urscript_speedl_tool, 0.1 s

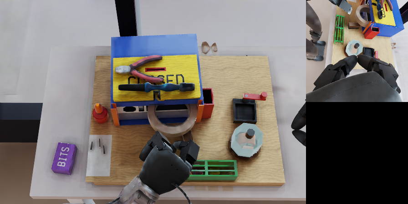R 260 703 290, -62 74 26, 2 -31 95, 0, tips -9 74 122, -9 82 120, -47 34 57. L 34 797 299, 20 66 72, 85 -49 21, 0, tips 20 74 116, 24 80 120, 51 33 44. Camera 892, -1 89 45, 100 1 0

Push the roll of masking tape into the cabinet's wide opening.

speedl(in_tool([0.000, 0.000, 0.000, 0.00, 0.00, 0.00]), a=5) # right
rq_move(255) # right
set_thumb([0.000, 0.000, 0.000]) # right
set_index([0.000, 0.000, 0.000]) # right
set_middle([0.000, 0.000, 0.000]) # right
speedl(in_tool([0.008, 0.006, -0.016, 0.01, -0.02, -0.03]), a=5) # left
rq_move(255) # left
set_thumb([0.000, 0.000, 0.000]) # left
set_index([0.000, 0.000, 0.000]) # left
set_middle([0.000, 0.000, 0.000]) # left
